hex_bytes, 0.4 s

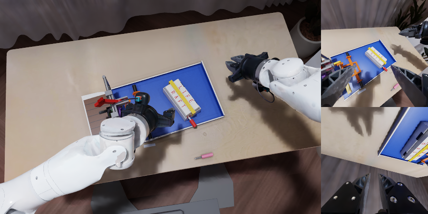R 240 822 442, -37 70 61, -83 5 -56, 19. L -8 779 253, 34 75 57, 94 -25 -24, 85. Camera 999, 0 95 32, 100 0 0

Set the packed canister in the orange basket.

800800800800800800C7684993CA40A506F7554000
